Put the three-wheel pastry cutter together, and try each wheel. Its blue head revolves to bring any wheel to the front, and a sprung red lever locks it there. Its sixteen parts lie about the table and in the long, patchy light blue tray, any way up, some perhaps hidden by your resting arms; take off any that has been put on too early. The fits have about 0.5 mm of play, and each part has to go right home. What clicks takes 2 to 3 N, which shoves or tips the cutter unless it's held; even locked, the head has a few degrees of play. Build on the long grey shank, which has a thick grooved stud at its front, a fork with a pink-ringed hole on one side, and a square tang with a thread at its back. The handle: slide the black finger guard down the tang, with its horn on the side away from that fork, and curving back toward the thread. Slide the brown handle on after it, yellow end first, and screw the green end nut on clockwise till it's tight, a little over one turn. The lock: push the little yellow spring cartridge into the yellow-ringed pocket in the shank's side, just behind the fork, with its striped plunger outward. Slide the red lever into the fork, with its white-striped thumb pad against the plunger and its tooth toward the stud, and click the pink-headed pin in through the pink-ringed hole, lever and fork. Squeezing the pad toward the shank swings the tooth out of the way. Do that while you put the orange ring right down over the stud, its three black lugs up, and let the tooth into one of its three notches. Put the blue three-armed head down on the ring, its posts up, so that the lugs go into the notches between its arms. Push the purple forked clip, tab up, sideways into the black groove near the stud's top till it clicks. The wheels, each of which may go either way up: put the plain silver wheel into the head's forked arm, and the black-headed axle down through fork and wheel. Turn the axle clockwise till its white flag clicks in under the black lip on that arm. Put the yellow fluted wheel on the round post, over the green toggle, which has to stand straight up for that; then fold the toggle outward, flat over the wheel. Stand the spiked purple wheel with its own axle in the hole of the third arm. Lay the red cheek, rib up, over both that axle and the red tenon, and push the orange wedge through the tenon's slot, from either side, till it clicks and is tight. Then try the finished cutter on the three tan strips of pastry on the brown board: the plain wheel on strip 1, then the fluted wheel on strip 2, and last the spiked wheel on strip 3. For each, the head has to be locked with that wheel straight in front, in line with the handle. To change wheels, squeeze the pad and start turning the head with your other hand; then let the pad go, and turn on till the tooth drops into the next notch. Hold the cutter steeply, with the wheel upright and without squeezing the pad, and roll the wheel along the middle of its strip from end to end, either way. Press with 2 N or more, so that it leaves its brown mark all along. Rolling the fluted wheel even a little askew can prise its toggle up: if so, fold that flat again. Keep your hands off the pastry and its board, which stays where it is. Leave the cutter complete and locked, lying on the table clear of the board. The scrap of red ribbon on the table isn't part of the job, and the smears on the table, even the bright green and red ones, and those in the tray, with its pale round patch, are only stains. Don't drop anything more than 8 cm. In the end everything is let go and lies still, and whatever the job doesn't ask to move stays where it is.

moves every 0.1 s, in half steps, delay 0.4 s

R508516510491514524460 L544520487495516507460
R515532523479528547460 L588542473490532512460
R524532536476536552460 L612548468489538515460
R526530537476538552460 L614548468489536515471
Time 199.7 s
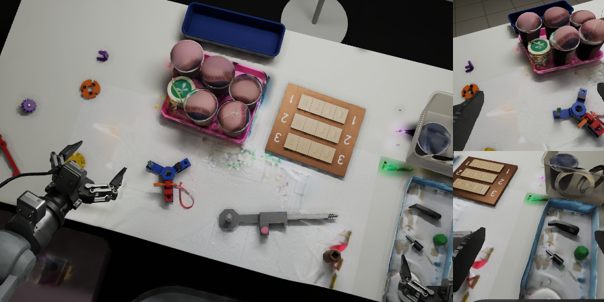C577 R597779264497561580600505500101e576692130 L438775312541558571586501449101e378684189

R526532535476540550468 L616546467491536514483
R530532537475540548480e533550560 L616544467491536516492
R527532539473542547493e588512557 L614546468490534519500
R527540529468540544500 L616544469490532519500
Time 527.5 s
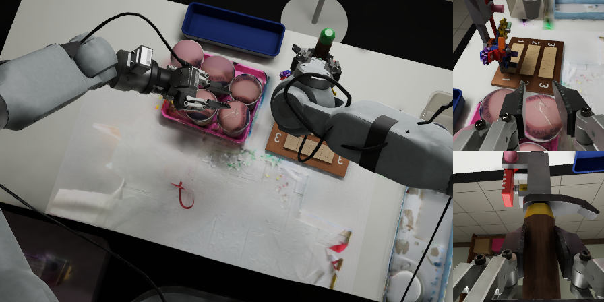C577 R544763363523574563406500535028e596669273 L499780342583555493492499400026e400675295

R499506496
R499506496
R499506496
R499506496
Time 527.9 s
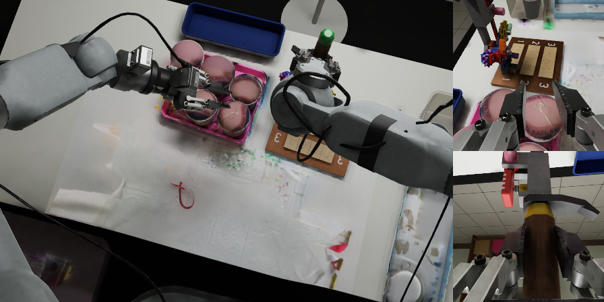C577 R544764362523575563406500535028e595670273 L499780342583555493492499400026e400675295

R499504496
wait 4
R500504498
R500504498
hold
hold
R500516498
R500520498
R501518496
R509512492
R522510487
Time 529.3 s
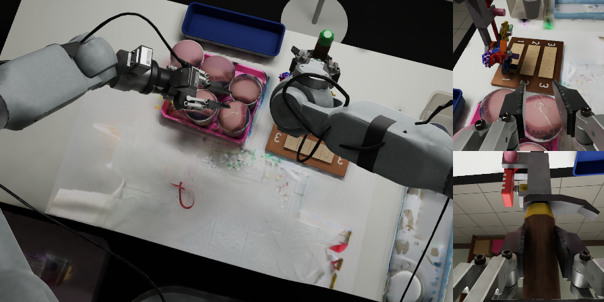C577 R543764363523574563406499535028e595670273 L499780342583555493492499400026e400675295

R533510483
R543510481
R546512478
R546512476
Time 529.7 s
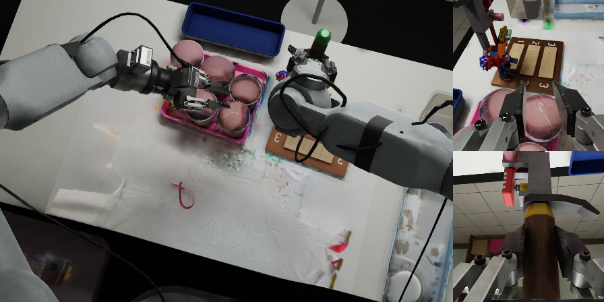C577 R543765363521574564406498534028e596671272 L499780342583555493492499400026e400675295

R542512475
R539512473
R535510474
R534510476
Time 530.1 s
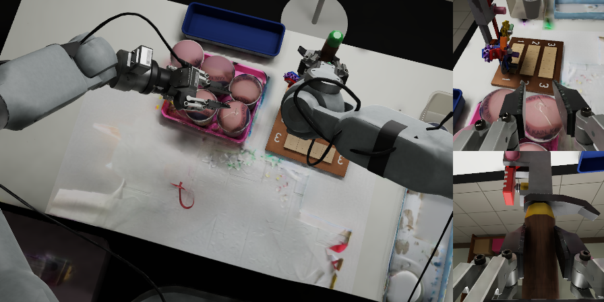C577 R550764361523574564406498535028e601669269 L499780342583555493492499400026e400675295

R534508476e529504473
R534510476e529504473
R534510476
R530508477
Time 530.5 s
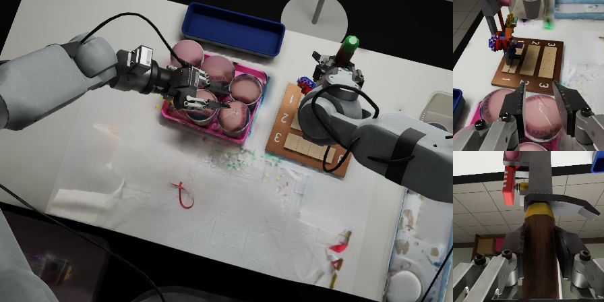C577 R556764359523574564406499535028e605669266 L499780342583555493492499400026e400675295

R532508477
R530508479
R525508482
R521508483
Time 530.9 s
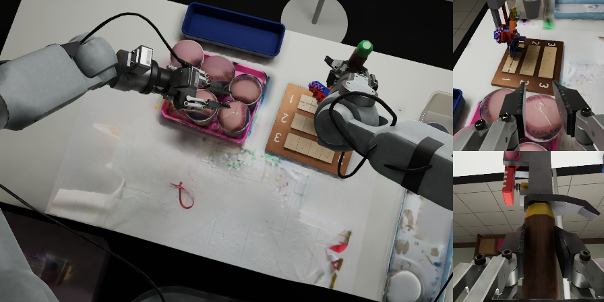C577 R562764356523574563406499535028e610668262 L499780342583555493492499400026e400675295

R511508485
R512508487
R514506487
R519508486
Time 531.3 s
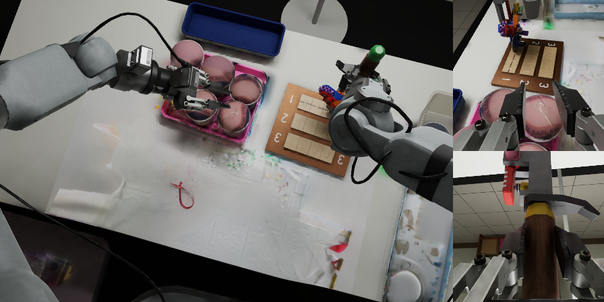C577 R567764354523574563406499535028e613667259 L499780342583555493492499400026e400675295

R517508486
R512508487
R508508488
R502506491
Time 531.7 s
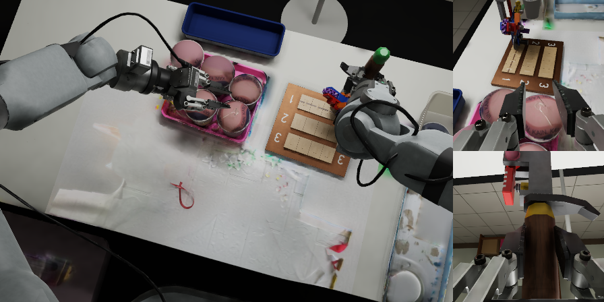C577 R569764353523574563406499535028e615667257 L499780342583555493492499400026e400675295

R500506492
R500506492
R500500500500500500490
hold
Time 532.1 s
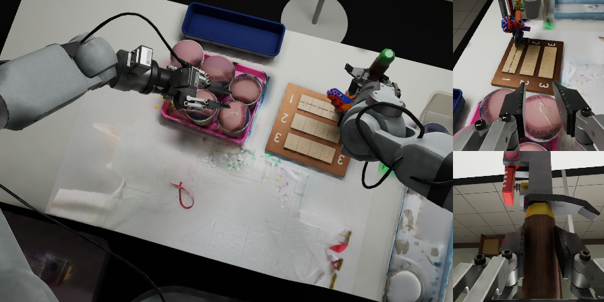C577 R571764353523574563406499535028e616666256 L499780342583555493492499400026e400675295

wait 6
R505500497
R511500496
R509500496
R506500499
R499468496
R499436494500500502490
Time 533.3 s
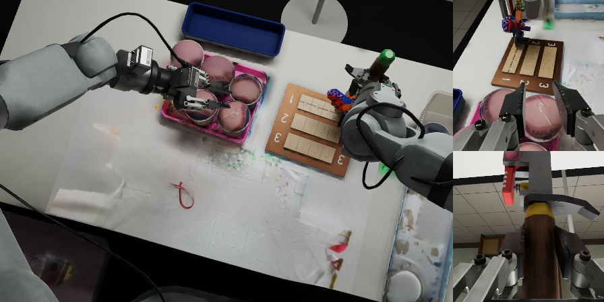C577 R572764352523574563406499535028e616666256 L499780342583555493492499400026e400675295

R485434468502508520490
R474450444504516536490
R462484410502520547490
R454500397501522555490e551532391
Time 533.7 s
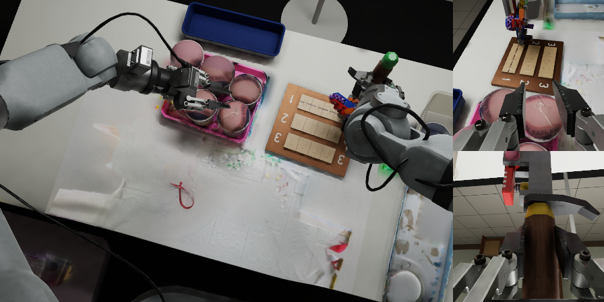C577 R572759349522576562407497537028e620664251 L499780342583555493492499400026e400675295

R453520393498524558490e543538387
R456530399494526559490
R458542407490528557490
R461548410487532556490
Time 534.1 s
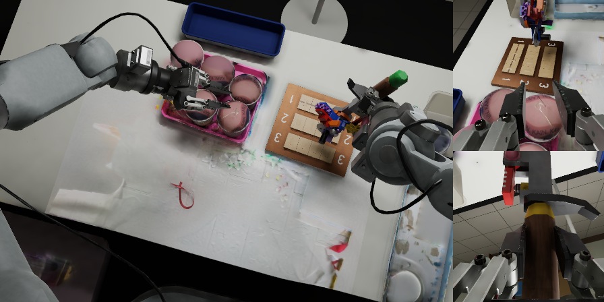C577 R566758331505581559420468550028e628665236 L499780342583555493492499400026e400675295

R463558414485532556490
R466564415481532555490e504524423
R470570416477532554490e500526434
R470572418473532555490
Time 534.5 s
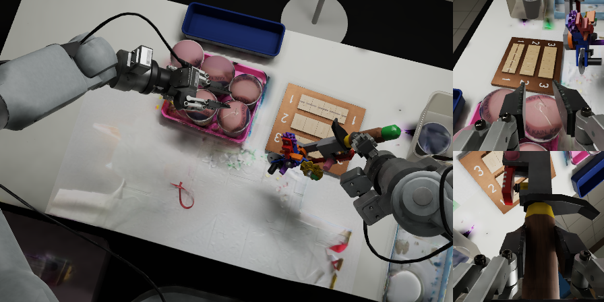C577 R559766313485583554447447566028e633670219 L499780342583555493492499400026e400675295

R473574422468532554490
R476574427466532550490
R483576448465530546490
R484578464464526544490
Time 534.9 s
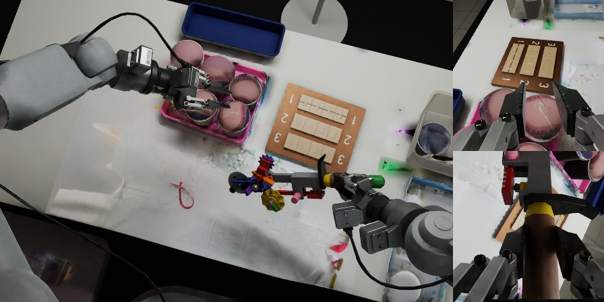C577 R550780295462581545486447584028e633674207 L499780342583555493492499400026e400675295

R495590495464524540490
R505600513463522538490
R511596524473516528490e452586533
R517588523481512516490e452578523
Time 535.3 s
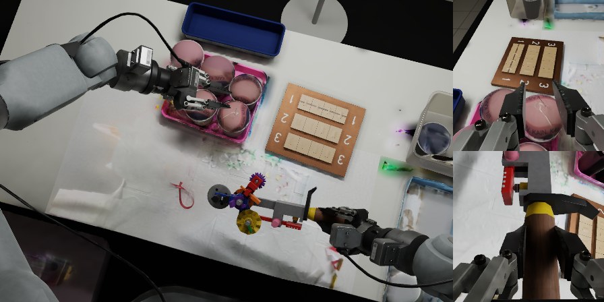C577 R544797282440573532523477595028e630683206 L499780342583555493492499400026e400675295

R513574514490508508490
R509562512498504502490
R506532509
R503508505
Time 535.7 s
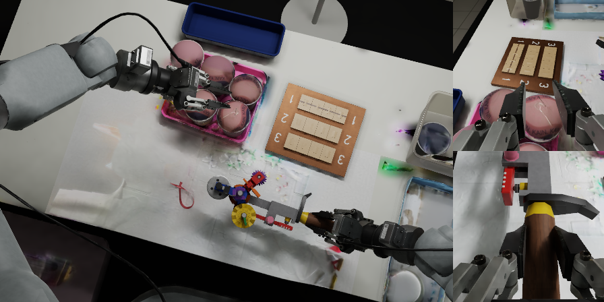C577 R544814283431567525534499594028e623695211 L499780342583555493492499400026e400675295

R500496508
R498494509
R497494507
R497492507
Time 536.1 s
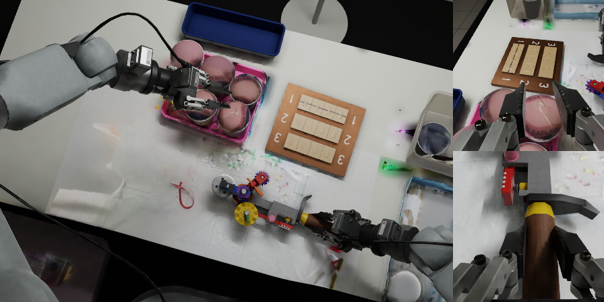C577 R545822284431567525535501594028e618702214 L499780342583555493492499400026e400675295

R497492507
R495492507
R495492507
R495492507
R497494507
R497494507
R497494507
R497494507
R497494507
R497494507
R497494507
R497494507
R499496504
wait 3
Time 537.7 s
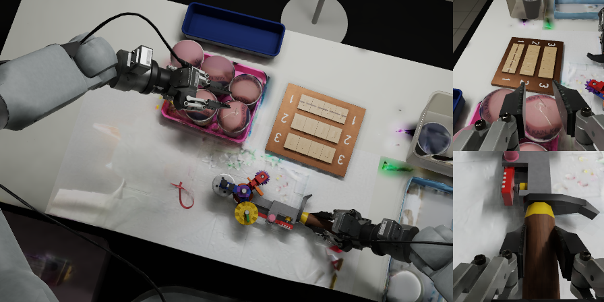C577 R545822284430567526535501594028e618702214 L499780342583555493492499400026e400675295

R500504502
R500508502
R500514500
R502514498
R502514498
R502516498
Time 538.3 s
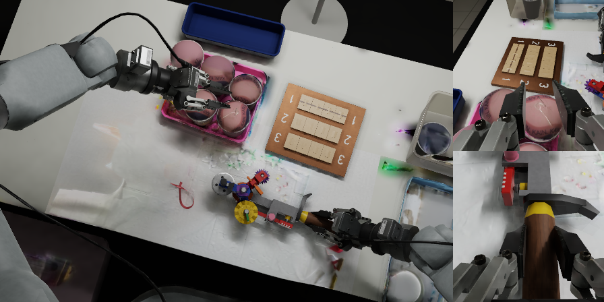C577 R545823285430567526535500594028e618703214 L499780342583555493492499400026e400675295

R500516498
R501516496
R503512495
R500500500500500500490
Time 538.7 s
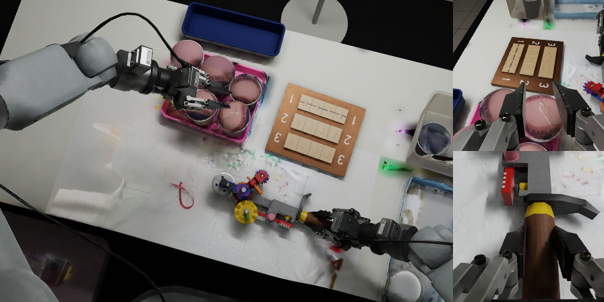C577 R545824285430566526535500594028e617704215 L499780342583555493492499400026e400675295

hold
hold
hold
hold
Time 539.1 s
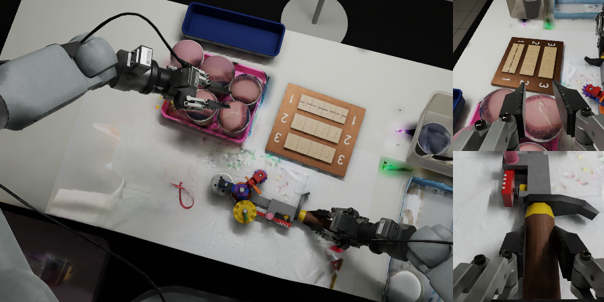C577 R544825286430566527535500594028e616705215 L499780342583555493492499400026e400675295

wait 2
R500502500500500500514
R500502500500500500510
R500502500500500500509
R502502498
R502502498
R502502498
R503504497
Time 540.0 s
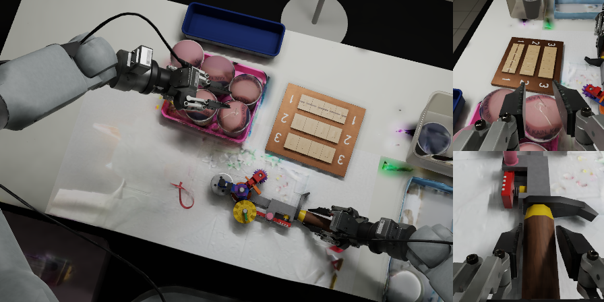C577 R544825286429566527535500594036e616705215 L499780342583555493492499400026e400675295

R503504497
R503502497
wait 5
R520482490 L494516473521516514473
R543462481 L491530447543532530473
R544446485500500498531 L497526427548542533483
R524436497500500498531 L500522424546544533500
R470434511492500483523 L498524425542548534500
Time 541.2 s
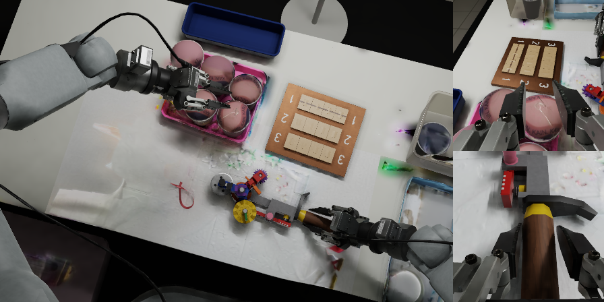C577 R545824285429565527535500594037e618702214 L498782341580560494488505401018e399673295

R436440518487500466507 L498524423538550533500
R397468524487494466500 L500526424535554531500
R398512520485494468500e460548553 L499528420531556532500
R439522509492496481500e468542533 L498530423526558535500
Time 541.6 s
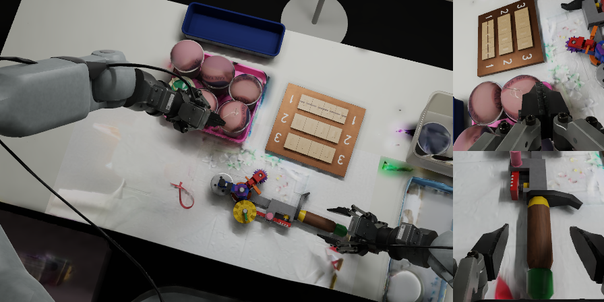C577 R553816282436573525537501593067e623696212 L495789328559581496454530416000e398665297

R475502505 L496530421522560536500
R508504500 L496530425520562535500
R504502501 L492532424516562536500
R504502501 L491536430510560537500e626496543
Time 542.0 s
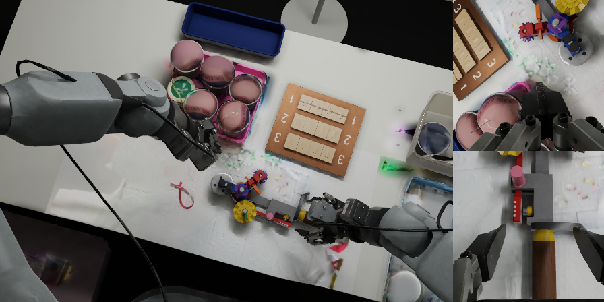C577 R535814286452586516535502594068e622697216 L494796313533595498416528454000e408660303

R504502501 L492538434507556535500e636504535
L494556462505536522500
L494572483502516510500
L489552498501504506500
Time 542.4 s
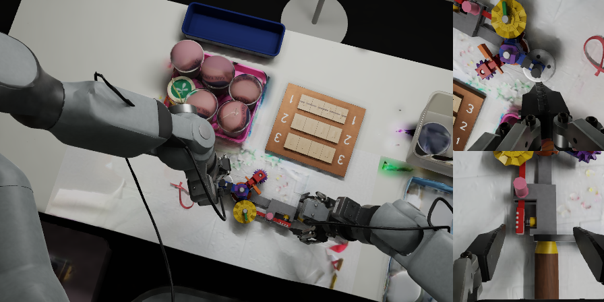C577 R536814286452586516535502594068e621698217 L493802300510599499401510492000e424660310

L496518499
L499502504
hold
hold
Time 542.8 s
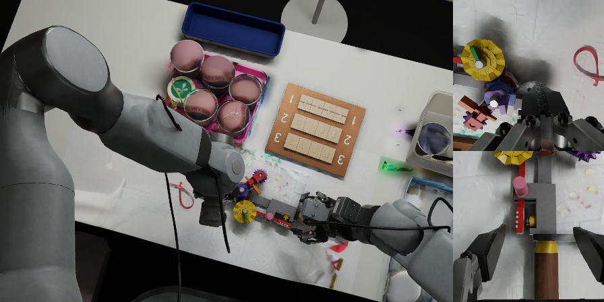C577 R536814286453587516535502594068e621698217 L492812295500600501400499509000e439664313

hold
hold
R491516504
R483530508
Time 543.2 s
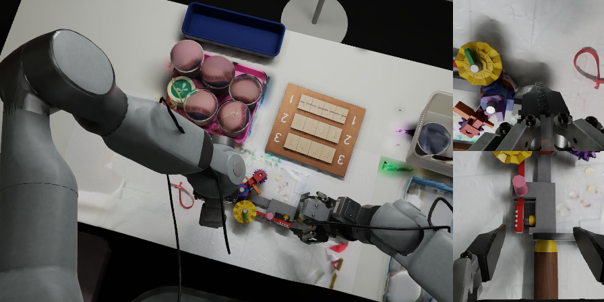C577 R536814286453587516535502594068e620699217 L492813295499600501400499509000e440665313

R478534505
R486524501
R490520500
R488518502
R487518499
R490514500
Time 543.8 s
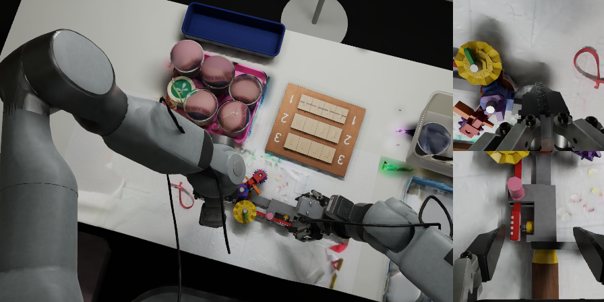C577 R534819287453587516535502594068e617702219 L492813295499600501400499509000e440665313

R490514500
R490512500
R491510498
R492510500
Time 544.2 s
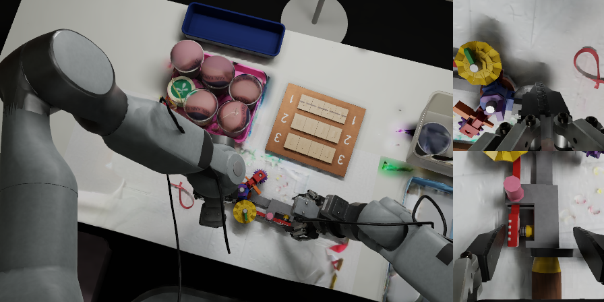C577 R532822288453587516535502593068e615704221 L492813295499600501400499509000e440665313

R494506499500500500460
R493502497500500500460
R495500497500500500460
R495500497498500502460
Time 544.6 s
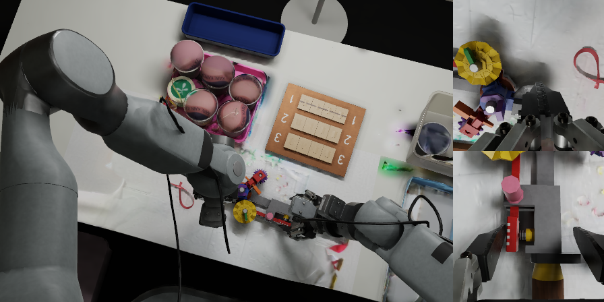C577 R531824289453587516535502593068e614705221 L492813295499600501400499509000e440665313

R495500497498498502460
R495500497500498500460
R495500497
R495500497
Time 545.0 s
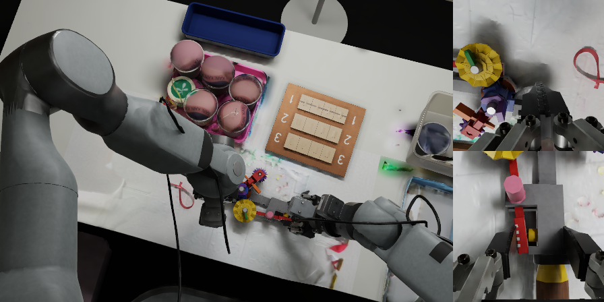C577 R531825289453587517536501593044e614705222 L492813295499600501400499509000e440665313

R497500497
R497500497
R497500497
R497500497
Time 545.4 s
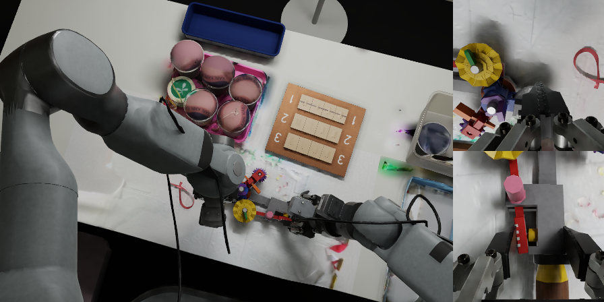C577 R531825289453587516535501594044e614705222 L492813295499600501400499509000e440665313

R497500497
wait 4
L502518500
L502536502
L506546499500498498500
L506546501
L500534510
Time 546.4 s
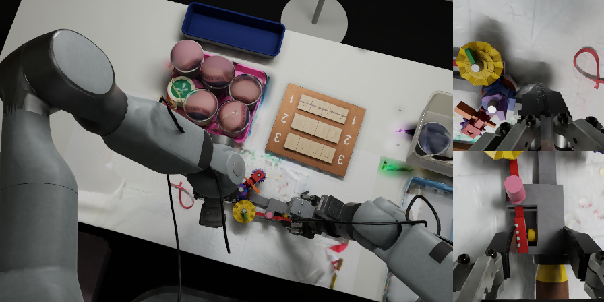C577 R531825288453587516535501594044e614705222 L492814296499600501400499509000e440667312

L498522521
L497510535e491510496
L500504541e489506496
L505500544
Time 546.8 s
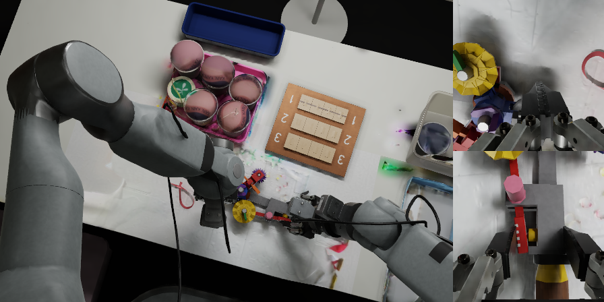C577 R531825288453587516535501594044e614705222 L492822296500600501400500508000e441672311

L511500545
L517498543
L525498542
L530498537
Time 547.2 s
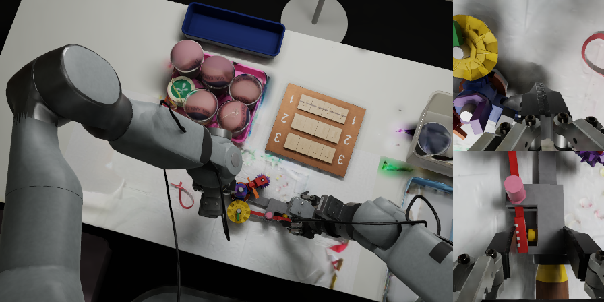C577 R531825288453587516535501594044e614705222 L491823303500600500400500508000e441673311

L534498534
R500500500500500500514 L538498527e515516495
R500500500500500500509 L541500522e515520495
R500500500500500500508 L544500513
